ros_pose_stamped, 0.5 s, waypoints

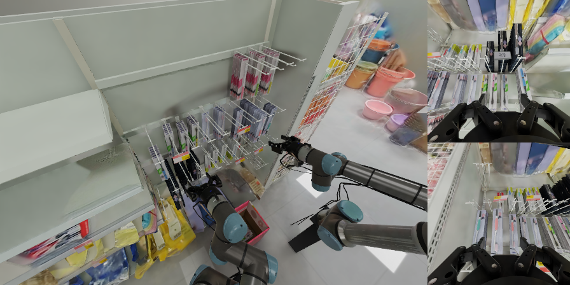R 452 -180 1007, 93 -1 -36, 1 100 0, 88. L 452 294 1003, 93 0 -36, 0 100 0, 87. Camera 70 433 1690, 58 -34 -74, -50 -86 0
right_pose: {position: {x: 0.4521, y: -0.1802, z: 1.0068}, orientation: {x: 0.004, y: 0.825, z: -0.001, w: 0.565}}
right_gripper: {position: 0.0876}
left_pose: {position: {x: 0.4522, y: 0.2936, z: 1.0035}, orientation: {x: 0.002, y: 0.825, z: 0.001, w: 0.565}}
left_gripper: {position: 0.0873}

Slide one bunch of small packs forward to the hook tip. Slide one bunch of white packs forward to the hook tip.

right_pose: {position: {x: 0.4672, y: -0.1397, z: 1.0066}, orientation: {x: 0.002, y: 0.789, z: -0.003, w: 0.615}}
left_pose: {position: {x: 0.4664, y: 0.2725, z: 1.0067}, orientation: {x: 0.000, y: 0.789, z: -0.001, w: 0.615}}
